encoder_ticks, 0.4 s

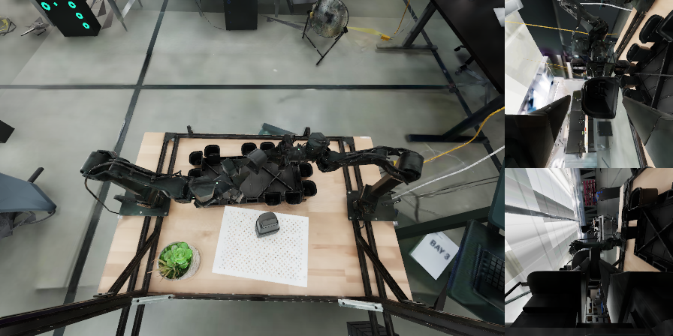R joints -26 93 44 52 -29 98, 128 -19 258, -5 100 3, -12 3 -99, 11. L joints -9 82 49 23 -52 78, 58 47 286, 65 -75 -11, -13 3 -99, 79. Camera -257 21 941, 43 1 -90, 2 -100 0
1747,3103,2547,2635,1717,3163,11,1940,2981,2603,2308,1461,2937,79

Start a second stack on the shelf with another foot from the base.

1734,2926,2497,2394,1573,2869,0,1996,2901,2622,1979,1518,2697,79
